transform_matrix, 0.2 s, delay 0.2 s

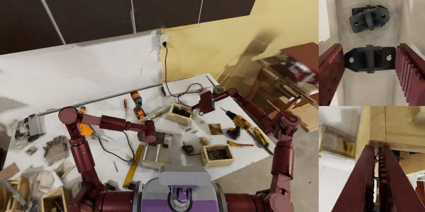R 662 -174 104, 7 74 -67, -100 10 1, 3. L 372 126 71, 11 -3 -99, -15 -99 1, 39. Camera -104 72 1037, 64 1 -77, 2 -100 0
right matrix: -0.068 -0.995 0.068 0.662 -0.664 0.096 0.742 -0.174 -0.745 0.006 -0.667 0.104; gripper: 0.003
left matrix: 0.982 -0.150 0.112 0.372 -0.148 -0.989 -0.027 0.126 0.114 0.010 -0.993 0.071; gripper: 0.039

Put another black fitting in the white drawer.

right matrix: -0.068 -0.995 0.067 0.662 -0.665 0.095 0.741 -0.174 -0.744 0.006 -0.668 0.104
left matrix: 0.983 -0.159 0.097 0.363 -0.158 -0.987 -0.018 0.129 0.099 0.002 -0.995 0.031; gripper: 0.000
